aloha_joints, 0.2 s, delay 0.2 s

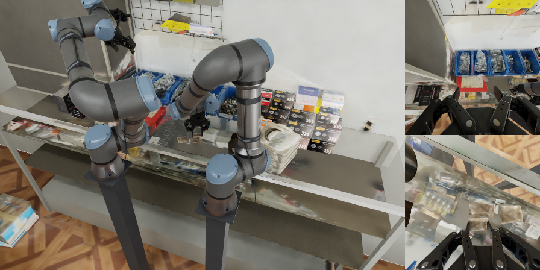R joints -40 -101 -130 -39 90 203, 377 -35 11, 0 -1 -100, -44 90 0, 46. L joints -45 -54 -110 -85 69 41, 383 333 421, 49 -2 -87, 0 -100 2, 87. Camera -696 -447 978, 72 26 -65, 34 -94 0
[-0.785, -0.944, -1.920, -1.483, 1.204, 0.708, 1.00, -0.705, -1.763, -2.267, -0.685, 1.568, 3.546, 0.53]

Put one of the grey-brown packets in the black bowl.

[-0.785, -0.944, -1.920, -1.483, 1.204, 0.708, 1.00, -0.706, -1.707, -2.245, -0.764, 1.568, 3.530, 0.08]
